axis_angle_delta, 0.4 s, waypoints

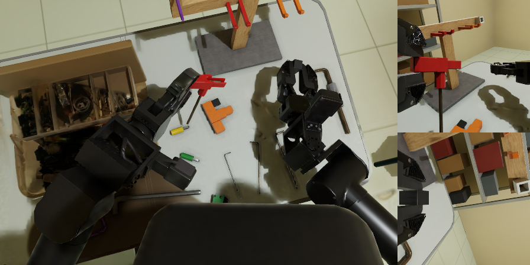R 436 -300 63, 91 -31 -26, -36 -92 -17, 22. L 402 -14 190, 61 -68 -41, -22 35 -91, 24. Camera 156 24 780, 23 -5 -97, -23 -97 0

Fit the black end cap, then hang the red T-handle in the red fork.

right position: -1.2 1.3 1.4; rotation: 0.48 -0.54 0.69 5.6; gripper: 0.0
left position: -0.4 0.4 0.0; rotation: -0.67 0.70 -0.24 5.6; gripper: 0.0
